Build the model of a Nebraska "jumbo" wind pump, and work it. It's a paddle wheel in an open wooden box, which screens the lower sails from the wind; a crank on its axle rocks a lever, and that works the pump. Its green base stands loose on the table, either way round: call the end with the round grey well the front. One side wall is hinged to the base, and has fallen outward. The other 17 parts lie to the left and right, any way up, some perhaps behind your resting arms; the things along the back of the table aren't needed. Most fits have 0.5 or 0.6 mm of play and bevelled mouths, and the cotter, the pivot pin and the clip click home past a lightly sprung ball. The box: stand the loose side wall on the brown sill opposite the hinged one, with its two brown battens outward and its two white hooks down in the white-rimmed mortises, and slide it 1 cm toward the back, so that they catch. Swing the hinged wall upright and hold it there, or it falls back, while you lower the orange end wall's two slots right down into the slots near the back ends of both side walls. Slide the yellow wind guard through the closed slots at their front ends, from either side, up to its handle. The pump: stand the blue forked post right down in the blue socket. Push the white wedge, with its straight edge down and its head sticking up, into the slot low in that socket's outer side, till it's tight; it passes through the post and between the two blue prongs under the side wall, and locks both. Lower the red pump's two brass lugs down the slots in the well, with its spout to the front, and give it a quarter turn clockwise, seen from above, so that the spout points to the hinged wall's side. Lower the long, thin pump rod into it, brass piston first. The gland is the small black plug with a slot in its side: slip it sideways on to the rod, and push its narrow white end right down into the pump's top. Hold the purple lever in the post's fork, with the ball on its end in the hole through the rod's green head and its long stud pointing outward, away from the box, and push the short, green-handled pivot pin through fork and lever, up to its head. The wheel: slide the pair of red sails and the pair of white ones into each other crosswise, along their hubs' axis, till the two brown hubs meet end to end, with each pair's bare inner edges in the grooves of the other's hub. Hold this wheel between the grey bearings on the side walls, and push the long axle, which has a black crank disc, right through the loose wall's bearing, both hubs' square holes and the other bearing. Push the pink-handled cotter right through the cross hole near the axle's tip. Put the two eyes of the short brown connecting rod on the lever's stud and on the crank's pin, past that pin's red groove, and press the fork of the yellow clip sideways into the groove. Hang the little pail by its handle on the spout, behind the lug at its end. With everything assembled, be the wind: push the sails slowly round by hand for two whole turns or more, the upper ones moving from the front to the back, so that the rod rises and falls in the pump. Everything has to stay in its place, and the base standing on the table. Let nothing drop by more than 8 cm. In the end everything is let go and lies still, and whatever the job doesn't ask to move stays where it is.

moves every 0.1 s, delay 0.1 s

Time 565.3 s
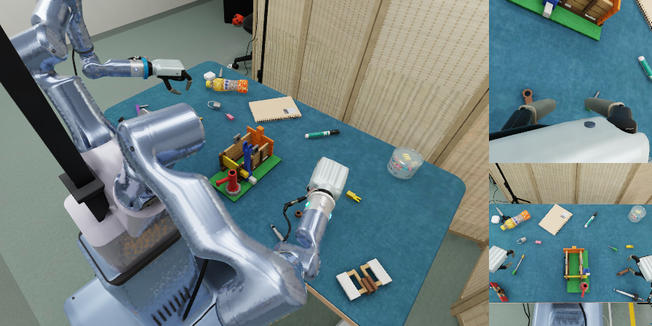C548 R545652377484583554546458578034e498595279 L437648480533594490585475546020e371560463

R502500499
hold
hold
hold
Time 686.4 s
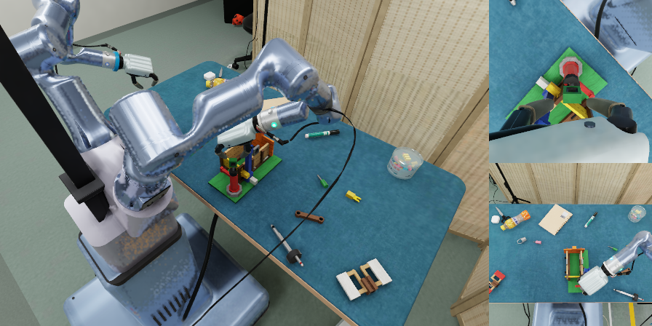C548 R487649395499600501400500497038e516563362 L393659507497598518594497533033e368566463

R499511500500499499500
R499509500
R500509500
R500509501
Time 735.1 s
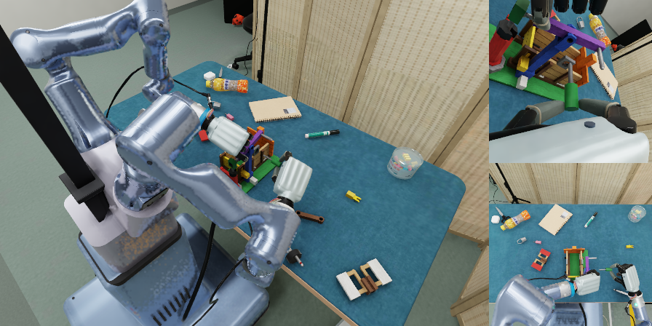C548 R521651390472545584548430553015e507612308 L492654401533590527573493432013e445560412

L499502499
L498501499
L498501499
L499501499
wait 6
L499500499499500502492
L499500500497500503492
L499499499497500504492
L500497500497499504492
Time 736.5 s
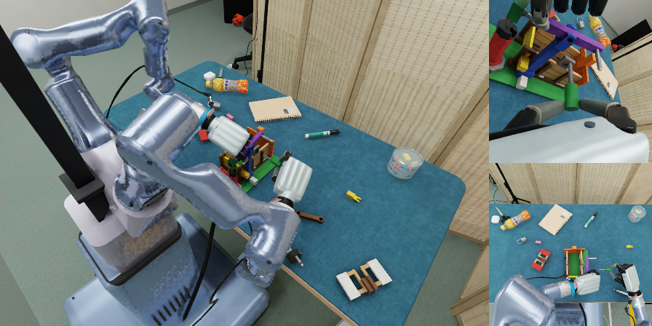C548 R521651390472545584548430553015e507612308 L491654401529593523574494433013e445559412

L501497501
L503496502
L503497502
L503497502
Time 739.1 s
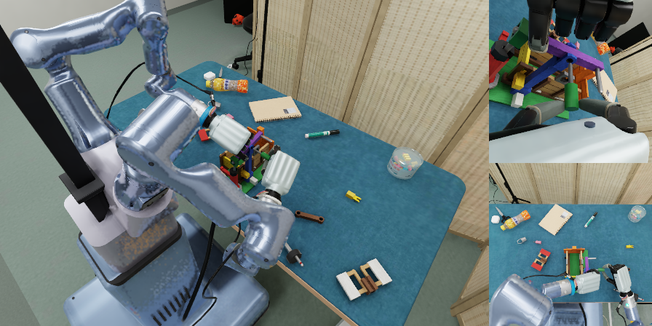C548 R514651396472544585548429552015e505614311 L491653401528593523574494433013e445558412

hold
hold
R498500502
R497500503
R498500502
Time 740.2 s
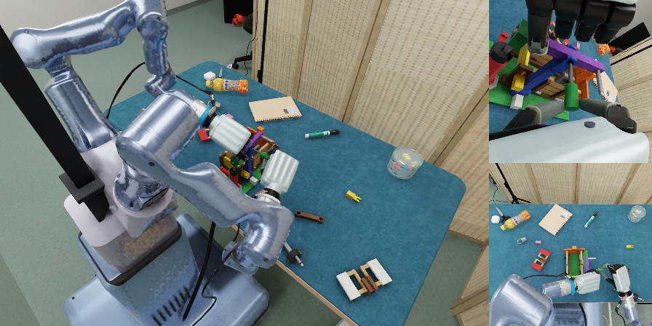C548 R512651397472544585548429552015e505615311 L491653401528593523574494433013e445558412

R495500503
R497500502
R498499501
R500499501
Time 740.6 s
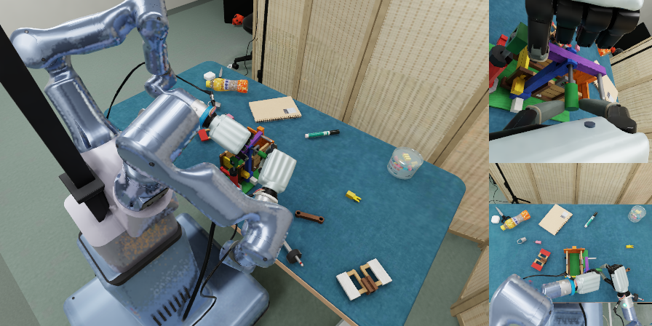C548 R511651398472544585548429552015e505615312 L491653401528593523574494433013e445558412

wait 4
R498499501
R497499502
R496499503
R495499504500499500490
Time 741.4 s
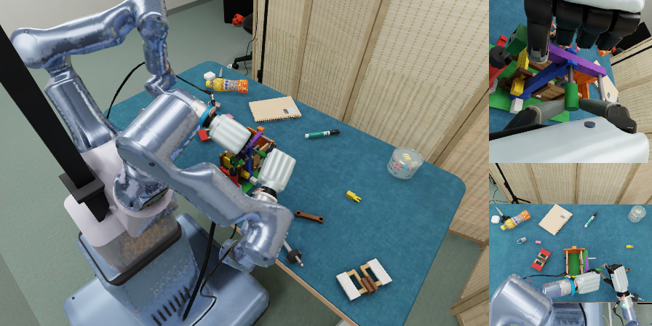C548 R511651399472544585548429552015e505615312 L491653401528593523574494433013e445558412

R495500503
R497500502
R497499501
R497499501
R498499501
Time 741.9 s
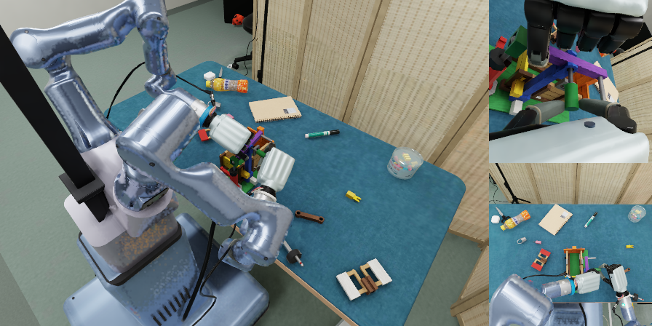C548 R510651399472544585547429553015e505615312 L491653401528593523574494433013e445557412

R498499501
R498500501
R498500501
R498499501
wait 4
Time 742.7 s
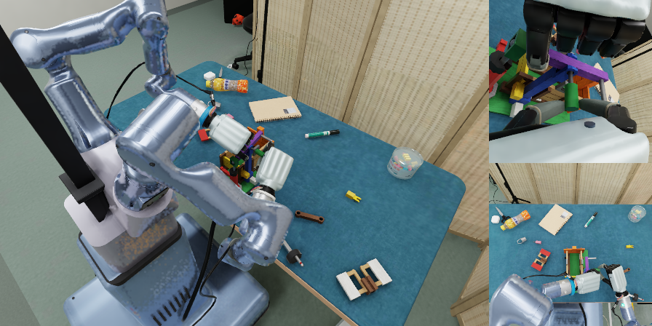C548 R509651399471544585547430553015e505615312 L491653401528593523574494433012e445557412

R499500501
R497500503500499500490
R497500503
R498500502
hold
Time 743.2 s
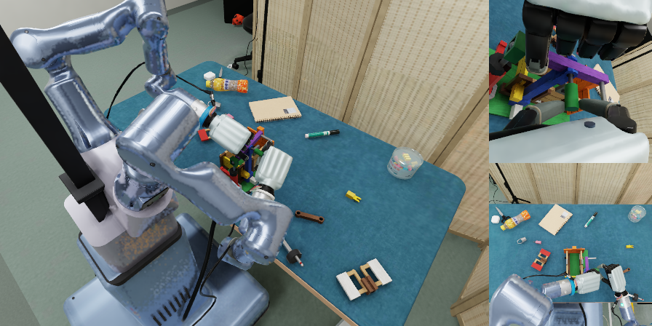C548 R509651400470544585547429553015e505615313 L491653401528593523574494433012e445557412

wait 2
L500500500500500500519
L500500500500500500519
L500500500500500500513
L500500500500500500505
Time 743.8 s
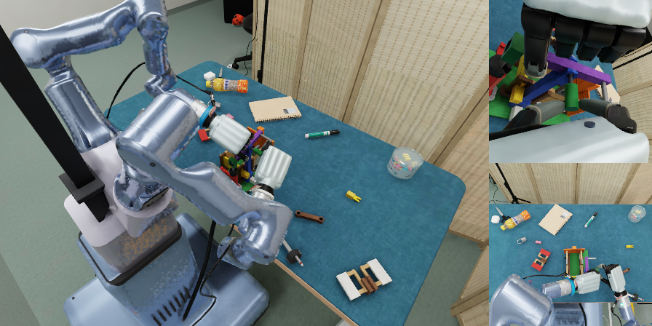C548 R508651400470544584547430554015e505615313 L491653401528593523574494433022e445557412

hold
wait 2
L498492498
L496486497
L496481496
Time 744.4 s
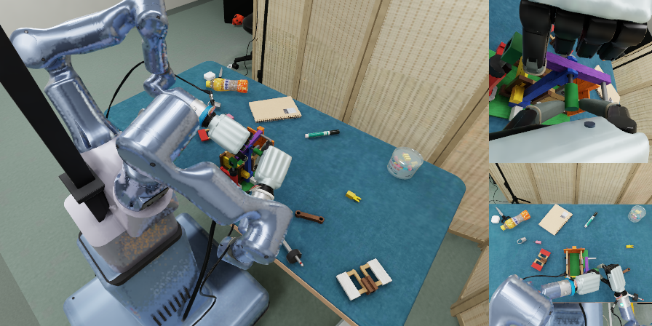C548 R508651400470544584547430554015e505615313 L490650400527594522574495433022e444555412

L496480496
L499487498
L501495500
hold
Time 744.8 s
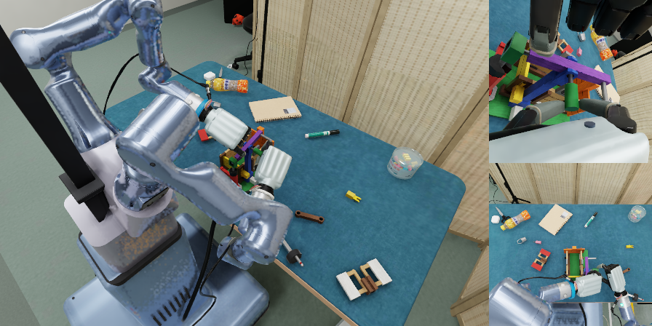C548 R508651400470544585547430553015e505615313 L489646399528593522574494433022e443551412

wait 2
L493496510493495500500
L486492519487491501500
L484494525484488502496
L485496523484488502500
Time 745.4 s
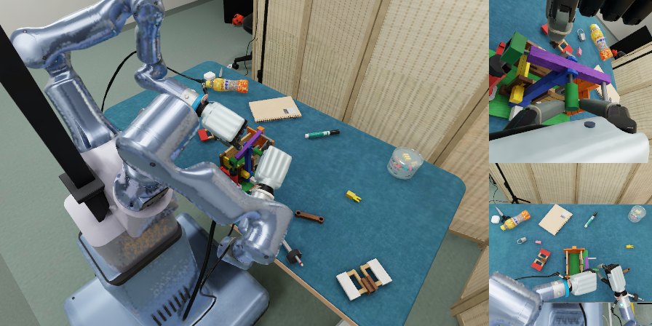C548 R508651400470544585547430553015e505615313 L484644405524597508581485444022e441553421

L486500521484488502500
L488501520484488502500
L490501519484488502495e484511534
L491501518485488501495e483511532
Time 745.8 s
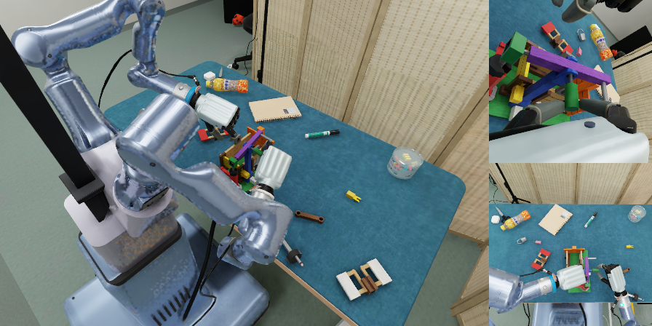C548 R508651400470544585547430553015e505615313 L479645412521597490590477462019e437557433

L493502516484488501495
L494503514484488502500
L497503512484488502500
L498503510484488501500
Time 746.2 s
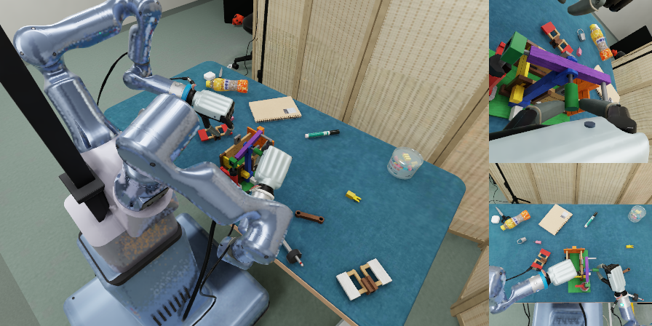C548 R508651400470544585547429553015e505615313 L477645416522593470595473484014e431562442

L500503510485488501500
L500505508484488502500
L502505506484488502495
L503506505484488503495
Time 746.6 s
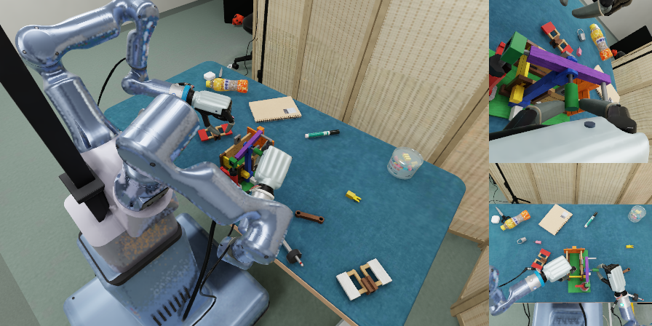C548 R508651400470544585547429553015e505615313 L478647419526585453596474506007e427567447

L506506503484488502494
L507507502485488502500e490513509
L508508499484489502500e491513508
L509507499484488502500
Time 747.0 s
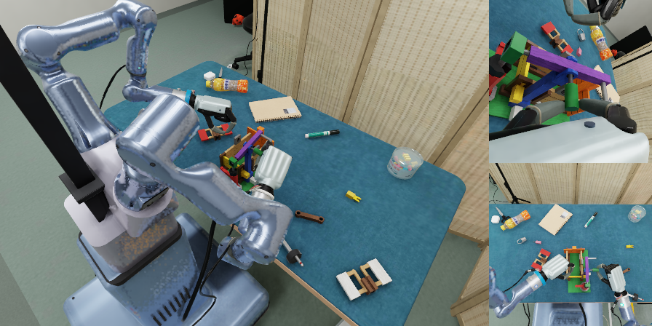C548 R508651400470544585547429553015e505615313 L481648419531574441595479524000e425571449

L511508498484488503500
L513509495484488503500
L514510493484489502500
L515510491484489502500
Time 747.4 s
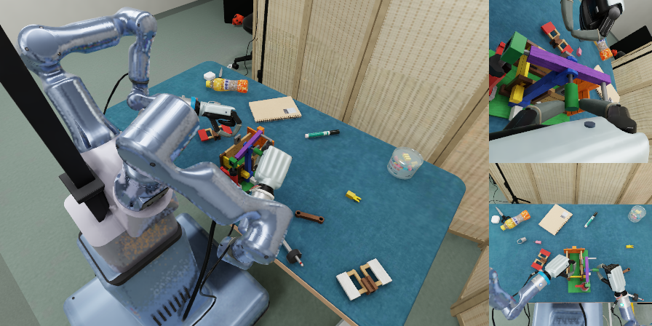C548 R508651400470544585547429553015e505615313 L486651417540561431590490543000e424576449

L514512493487491502500
L511511493490493502500
L508511495493494501500
L505507497495496501500e496510500
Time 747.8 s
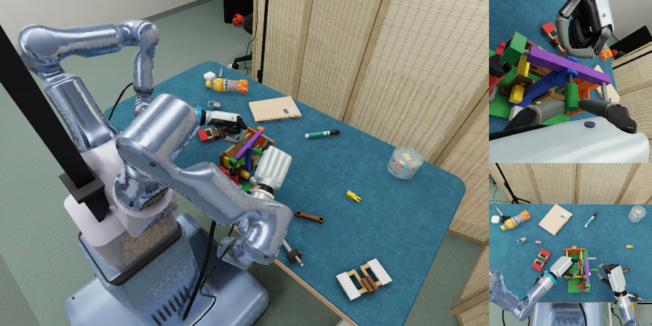C548 R508651400470544585547429553015e505615313 L491655414547551428584499554000e425582448

L504504497498498501500e497505501
L505501497
L505500497
L505500495
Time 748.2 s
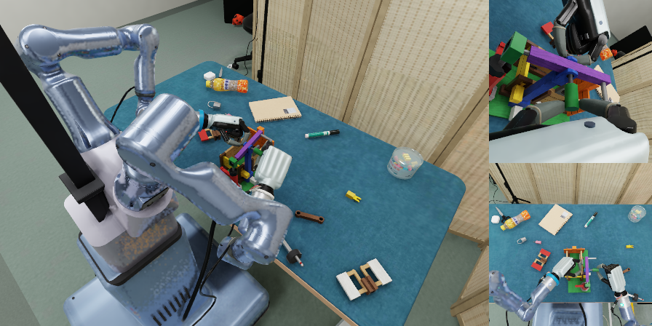C548 R508651400470544585547429553015e505615313 L493656413547550428584500555000e425584447

L506500495
L506500495
L503500497
hold
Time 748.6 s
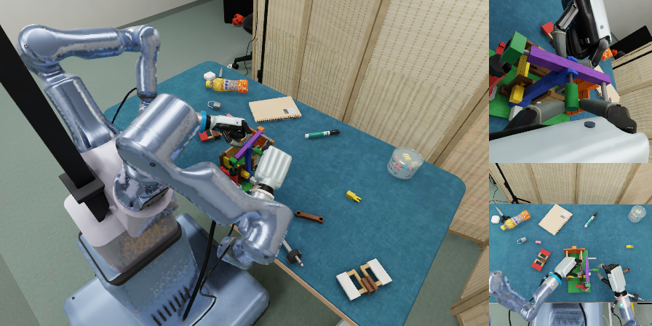C548 R508651400470544585547429553015e505615313 L495656412547550428584500555000e426584446

hold
hold
R498500502
R496500504
R496500503
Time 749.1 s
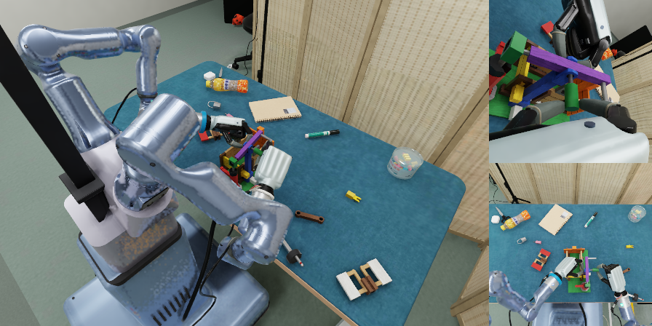C548 R508651401470544585547429553015e505616313 L495656412547550428584500555000e426584446

R494500504
R493500506
R494500505
R497500503
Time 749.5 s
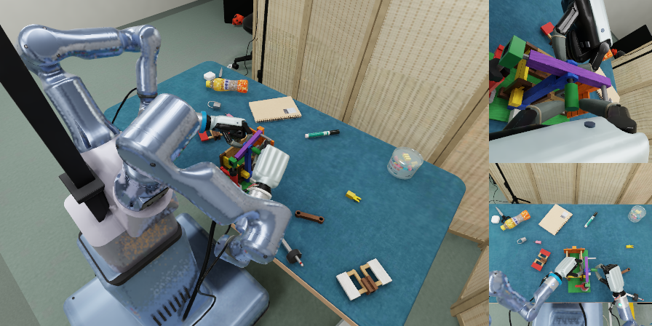C548 R506651402470544585547429553015e504616313 L495656412547550428584500555000e426584446

R498500502
R498500502
R498500502
R498500502
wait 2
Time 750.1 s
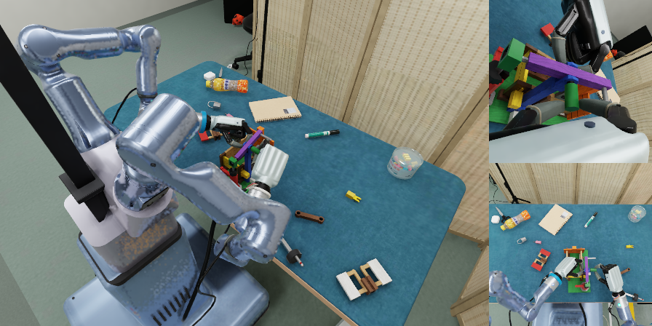C548 R506651402470544585547429553015e504616314 L495656412547550428584500555000e426584446

hold
R500500500500500500518
R500500500500500500518
R500500500500500500513
hold
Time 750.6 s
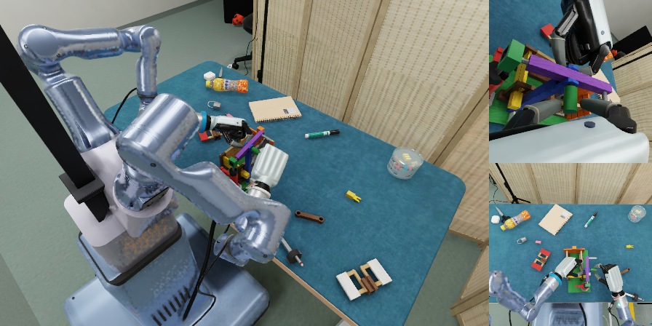C548 R506651402470544585547429553023e504616314 L495656412547550428584500555000e426584446

hold
hold
R501498496
R502497493
R504497492
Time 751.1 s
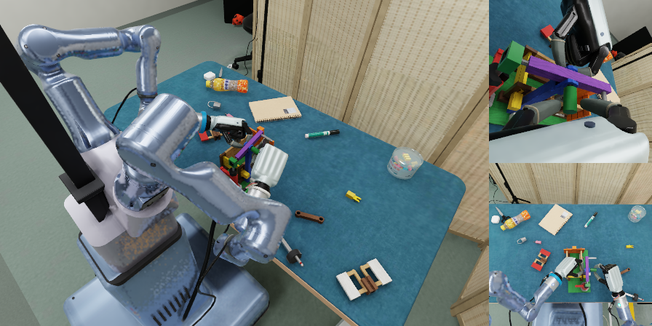C548 R506650402470544585547430553023e505616313 L495656412547550428584500555000e426584446

R504497492
R503496492
R503497492
R502498494
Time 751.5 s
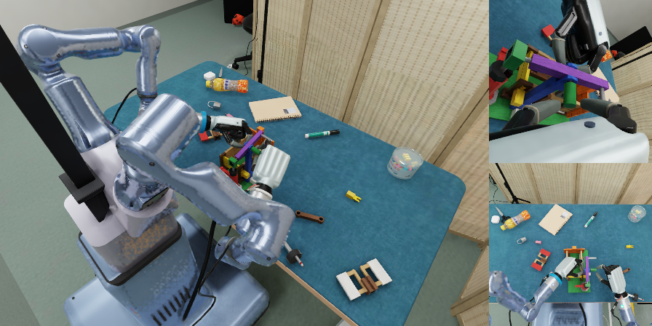C548 R507649399470544585547429553023e506614312 L495656412547550428584500555000e426584446

R501499496
R501500498
R501500498
hold
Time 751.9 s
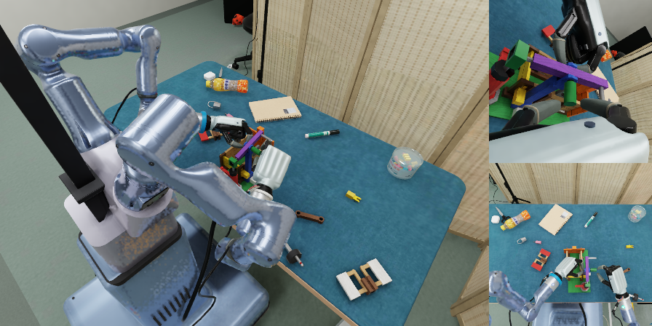C548 R507649398470544585547430553023e505614310 L495656412547550428584500555000e426584446

hold
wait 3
Re492502488
Re484505476
R502501500e477507472
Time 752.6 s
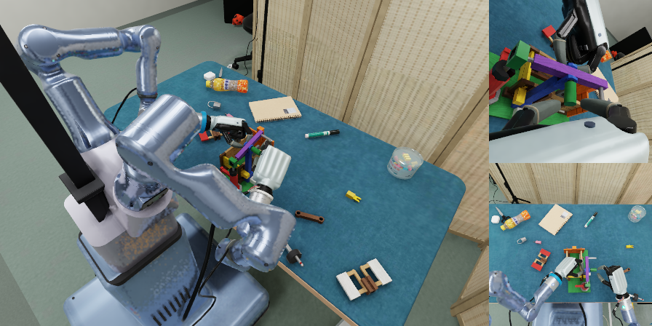C548 R507648398470544585547429553023e503615307 L495656412547550428584500555000e426584446

Re473508474
R502502499e468510474
R504504498e463511475
R505505498e459512478
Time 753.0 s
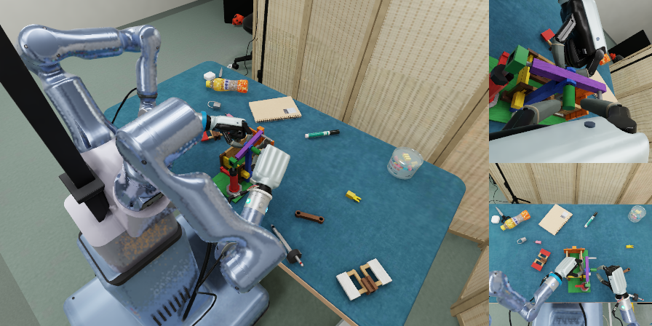C548 R506647399468542585547429553023e495617299 L495656412547550428584500555000e426584446

R506505497498501498500e455513482
R506506497498501498500e452513486
R507506496497501498500
R506507496497502499500
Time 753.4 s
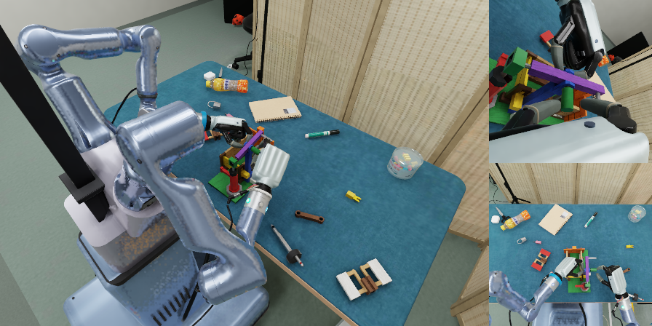C548 R506647399469542585546428552023e486620295 L495656412547550428584500555000e426584446

R506506497497501500500e473507494
R504505498e474507494
R507506497497502498500
R507507496497502499500
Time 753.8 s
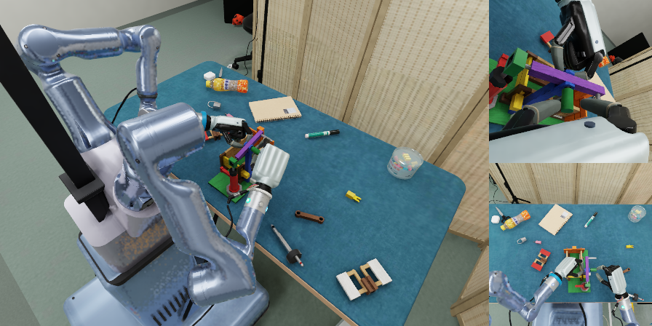C548 R506647399468541585546428552023e483621295 L495656412547550428584500555000e426584446

R507508496497502499500
R505506497497501499500
R502504499
hold
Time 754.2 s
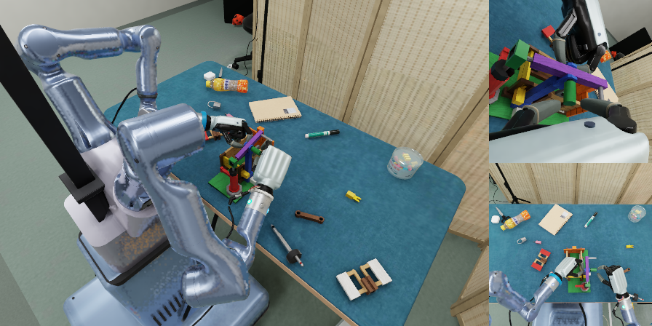C548 R507648398469544584546429553023e481621294 L495656412547550428584500555000e426584446

hold
hold
hold
R503501501496496502489
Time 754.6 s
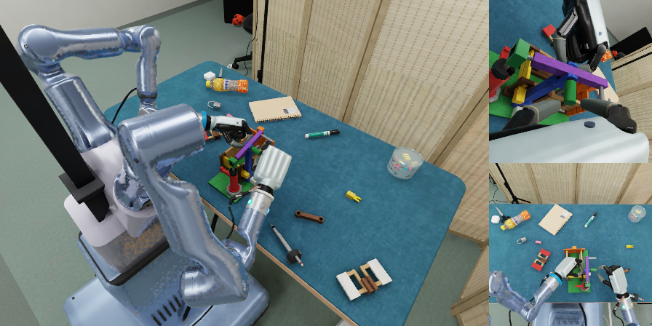C548 R507649398469544584546429554023e482620293 L495656412547550428584500555000e426584446

R506501502491492503489
R506500501493494501495
R505501500492494501486
R503504501490492502485
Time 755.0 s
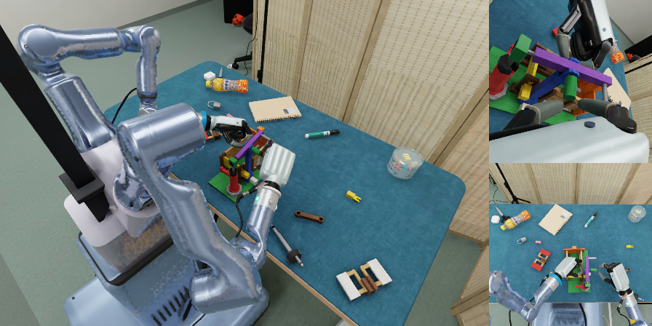C548 R509650399460551576543438565002e488615290 L495656412547550428584500555000e426584446

R504504500488492502500
R504505499488493502500
R503503498491496501500
R502501499496498500500
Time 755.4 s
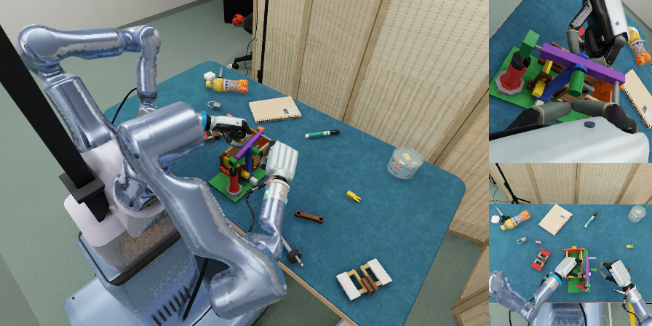C548 R511652398452561563539450577000e495609288 L495656412547550428584500555000e426584446

hold
hold
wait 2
R496499504
R492500507
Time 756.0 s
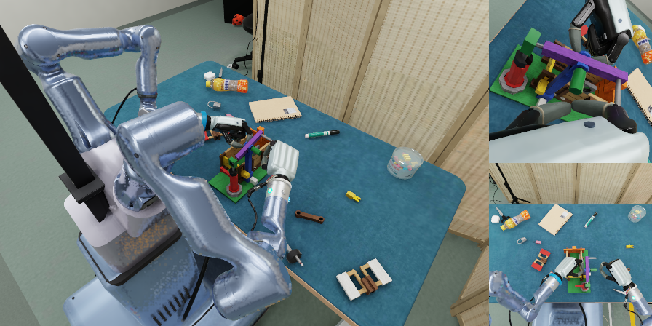C548 R510651399452561563538450578000e495608287 L495656412547550428584500555000e426584446

R490500508
R492500506
R494500505
R494500505
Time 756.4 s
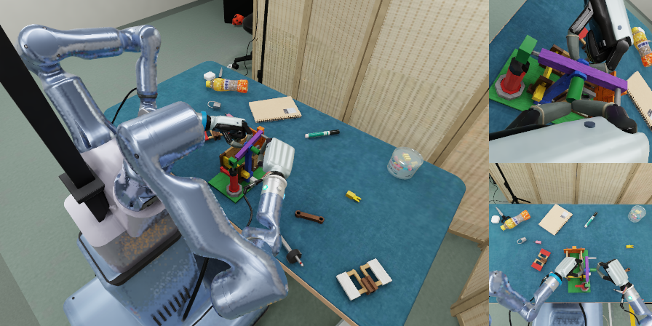C548 R507651401452561563538450578000e494609288 L495656412547550428584500555000e426584446

R494501505
R492501506
R492501505
R492501503 L500500498
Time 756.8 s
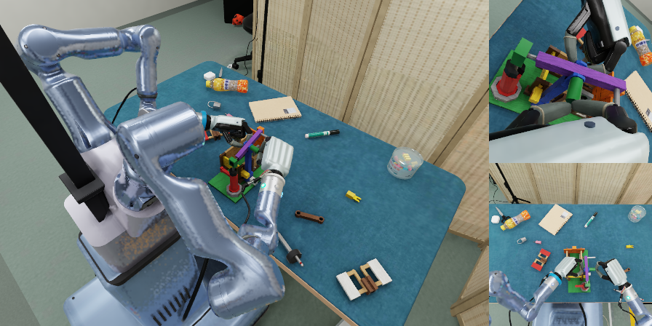C548 R507651402453561564539450577000e493610288 L495656412548551428583500555000e426584446

R492501503 L500500498
R492501503 L500500498
R492501503 L500500498
R492501503 L500500498
R492501503 L500500498
R492501503 L500500498
R492501503 L500500498
R492501503 L500500498
R492501503 L500500498
R492501503 L500500498
R492501503 L500500498
R492501503 L500500498
R497501498 L500500498
R503501493 L500500498
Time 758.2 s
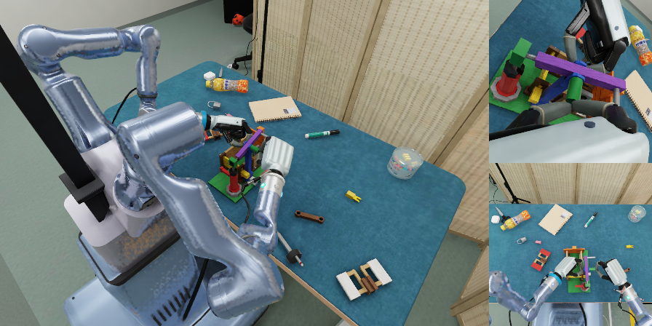C548 R507651402453561564539450577000e494610288 L495656412548551428583500555000e426584446

R508502490 L500500498
R511501490
R507500493
R507494491500500499514
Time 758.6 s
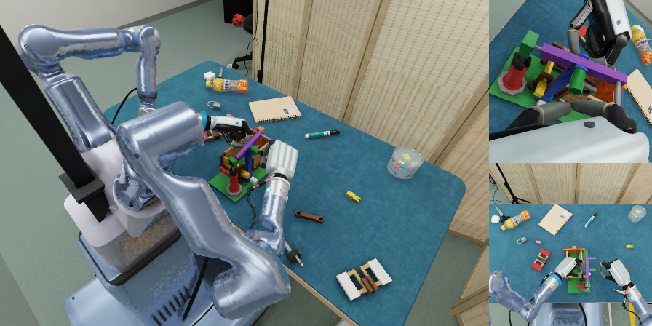C548 R511651398452561563538450578000e496606287 L495656412547550428584500555000e426584446

R509488487500500500506
R508490490
R504496496
hold
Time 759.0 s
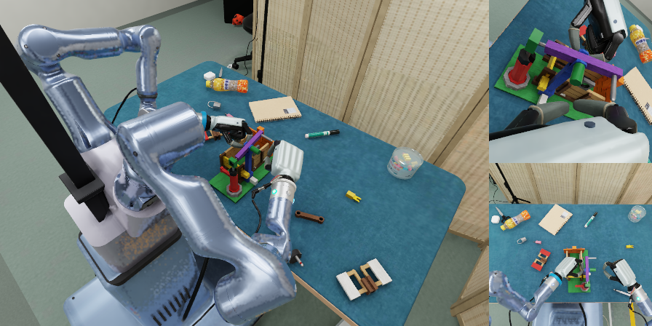C548 R513649395452561563539450578004e497604285 L495656412547550428584500555000e426584446

hold
L500500500500500500514
L500500500500500500506
hold
hold
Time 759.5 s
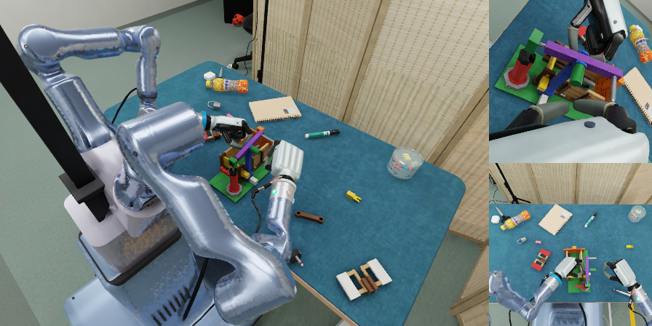C548 R513648395452561563539450578004e497604285 L495656412547550428584500555005e426584446

hold
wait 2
L496496505
L493492511
L491490516
